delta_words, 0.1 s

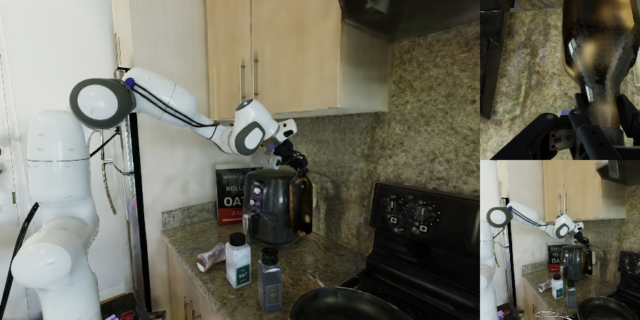R 234 159 841, 64 69 34, -46 -1 89, 35. Camera 530, 0 14 99, 100 2 0

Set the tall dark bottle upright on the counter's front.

R left 46 up 20 near 15 tipnear 1 ccw 1 close 35
